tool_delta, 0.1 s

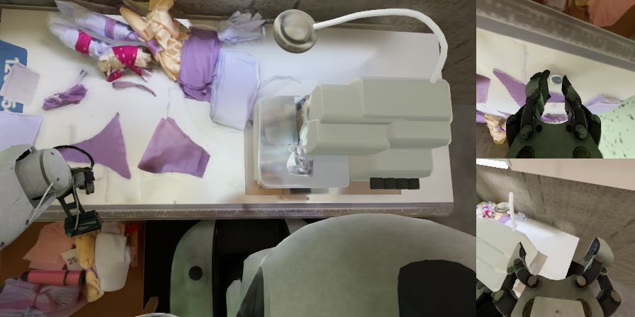R 618 521 233, -44 27 86, 89 1 45, 121. L -286 842 52, -1 100 1, -96 0 -29, 21. Camera 859, 11 98 14, 99 -11 0

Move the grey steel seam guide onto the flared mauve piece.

L502501503500501500479
